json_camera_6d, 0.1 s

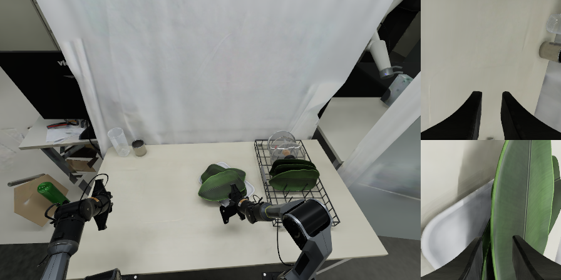R 97 273 909, -30 4 95, -28 -96 -5, 28. L -377 225 711, -14 16 98, -14 -98 14, 19. Camera 913, 3 -70 -72
{"right": {"position": [0.097, 0.273, 0.909], "rotation": [-0.911, 0.280, -0.304, -0.279, -0.959, -0.048], "gripper": 0.028}, "left": {"position": [-0.377, 0.225, 0.711], "rotation": [-0.979, 0.121, -0.162, -0.144, -0.980, 0.139], "gripper": 0.019}}

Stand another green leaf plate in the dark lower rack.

{"right": {"position": [0.094, 0.279, 0.921], "rotation": [-0.911, 0.278, -0.304, -0.278, -0.960, -0.044], "gripper": 0.028}, "left": {"position": [-0.377, 0.225, 0.711], "rotation": [-0.979, 0.121, -0.162, -0.144, -0.980, 0.138], "gripper": 0.019}}
